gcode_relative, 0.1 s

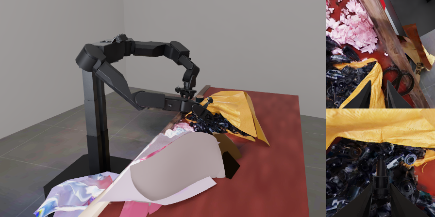R 632 123 70, 60 51 -62, 64 -76 -1, 26. L 444 200 130, -8 -15 -98, -87 49 0, 24. Camera 990 -1728 819, -32 88 -34, 94 34 0

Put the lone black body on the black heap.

T1 G91 G1 X-0.9 Y1.7 Z-3.4 A0.3 B0.3 C-0.1 S22.0
T2 G91 G1 X0.0 Y0.0 Z0.0 A0.0 B0.0 C0.0 S25.4
